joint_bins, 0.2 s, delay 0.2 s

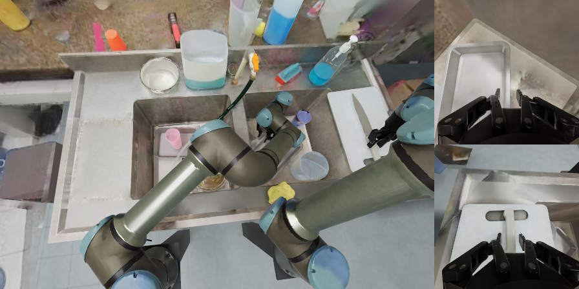R joints 34 -58 94 -114 -106 -54, 376 -697 331, -35 2 -94, -1 100 2, 46. L joints 38 -10 44 -110 -99 3, 547 -305 45, -26 11 -96, 78 61 -14, 43. Camera 188 57 1087, 31 -8 -95, -10 -99 5

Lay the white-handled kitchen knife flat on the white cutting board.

128 128 127 129 128 128 134 128 127 128 128 128 128 128
